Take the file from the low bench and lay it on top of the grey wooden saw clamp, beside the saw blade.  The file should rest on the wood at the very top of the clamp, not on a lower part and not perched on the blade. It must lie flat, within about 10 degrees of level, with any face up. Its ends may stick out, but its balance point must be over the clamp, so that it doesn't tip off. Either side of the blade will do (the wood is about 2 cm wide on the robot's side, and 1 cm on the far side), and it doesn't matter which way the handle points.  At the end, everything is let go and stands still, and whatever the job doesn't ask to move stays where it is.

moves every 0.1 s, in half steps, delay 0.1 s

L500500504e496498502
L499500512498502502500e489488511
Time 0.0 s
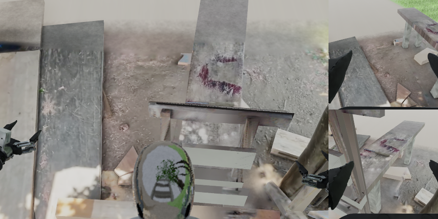C554 R614781414465526590593501536093e604804274 L391783446536527589593501463093e376793295

L497500529497504506500e477476527
L497502543495504511500e468464540
L499504557495506511500e462454553
L504506572493508513500e458448569
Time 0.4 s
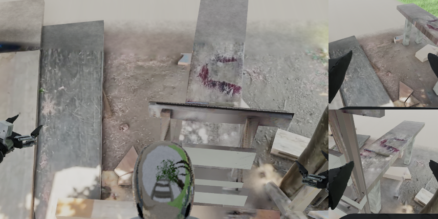C554 R614781414465526590593501536093e604804274 L391782454537531587591506459093e371787304

L510510585492508515500e458442586
L522512598494510517500e462440601
L535518609494512517500e467442617
L552524617494514515500e477444632
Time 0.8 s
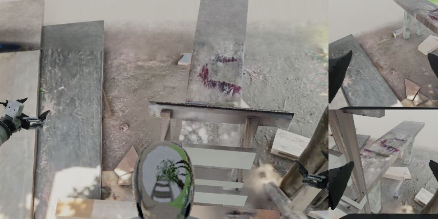C554 R614781414465526590593501536093e604804274 L397784474540540583586514451093e364776324

L573530624494516515500e489452644
L592542628494518515500e504462657
L614552628493518513500e519472663
L631564623493518509500e537484663
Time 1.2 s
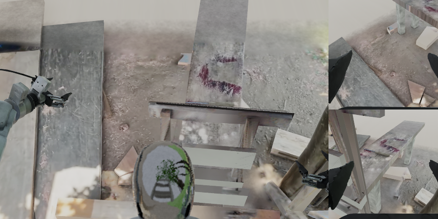C554 R614781414465526590593501536093e604804274 L417791500546547575577521440093e364768355

L652574613495520507500e553498661
L667582601495520505500e569514655
L681590585492522503500e584526647
L692592570494522501500e594536634
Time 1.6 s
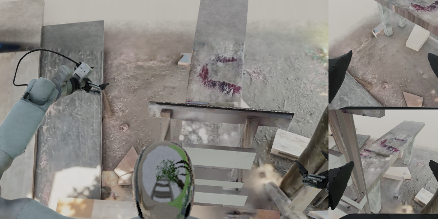C554 R614781414465526590593501536093e604804274 L453806520556552565565521427093e377769386

L697594551494520499500e602544617
L695596531494516497500e606550600
L691590516493516495500e608554582
L683586500493516495500e607554568
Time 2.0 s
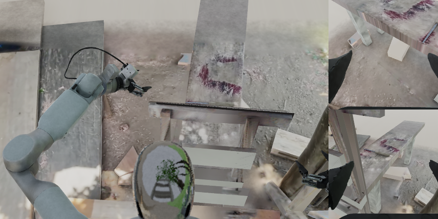C554 R614781414465526590593501536093e604804274 L495825527566553554554517418093e398777408

L666576490493514495500e601550553
L647568483493510495500e591546538
L626556479495508495500e578540527
L602544478495508495500e564534517
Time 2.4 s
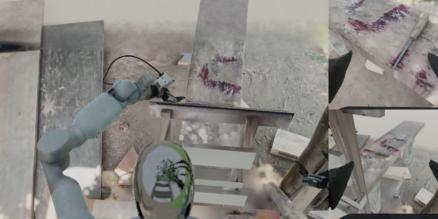C554 R614781414465526590593501536093e604804274 L528838523572552545547511412093e417786417

L571532484496506496500e548524510
L537520492e527514505
L512510499e508508501
L502506500
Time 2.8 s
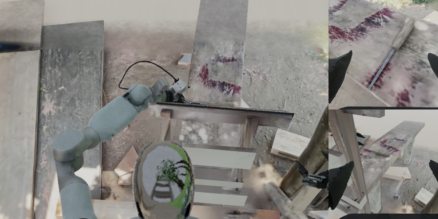C554 R614781414465526590593501536093e604804274 L538841521574552542544509411093e424790419

L500504500
L500506498
L500506498
L500506498
hold
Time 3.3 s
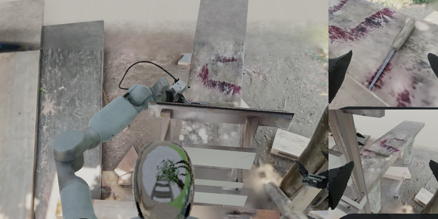C554 R614781414465526590593501536093e604804274 L537842521574552543545509411093e425790419

hold
hold
hold
L517524508500502500460
L532548516500504500460
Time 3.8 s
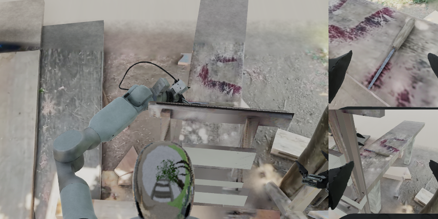C554 R614781414465526590593501536093e604804274 L539843522575551543544509411086e427791420

L534558516500504502461
L518552520500500502480e554500510
L512540519500500500493e545494509
L510530517
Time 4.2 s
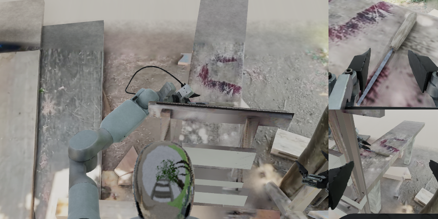C554 R614781414465526590593501536093e604804274 L546854524576552540542509410047e437793421

L508516517
L508516513
L503516506
L502514502
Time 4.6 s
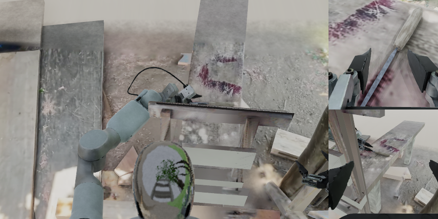C554 R614781414465526590593501536093e604804274 L548857526576551541542509410047e444794422

L502512504e519490504
L506516501e525490503
L503510506
L503500512
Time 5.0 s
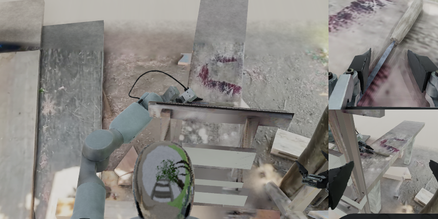C554 R614781414465526590593501536093e604804274 L548861526575552540542509410047e446794422

L503498508
L502498504
hold
hold
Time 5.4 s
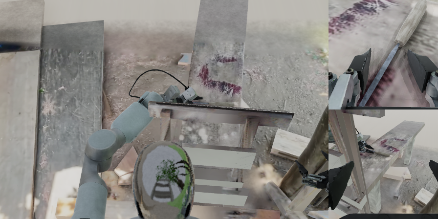C554 R614781414465526590593501536093e604804274 L549861527575552541543509410047e448794422

hold
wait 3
L500500500500502500460
L500500500500502500460
L498500502500500502464
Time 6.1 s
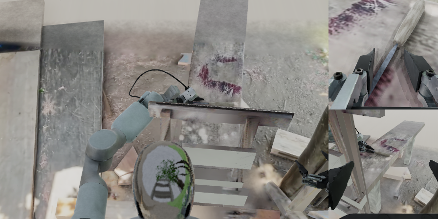C554 R614781414465526590593501536093e604804274 L549861527576552540542509410017e449794422

L498500500500500502483
L500498500500500500495
L498498500500500500495
L496498502500500500495
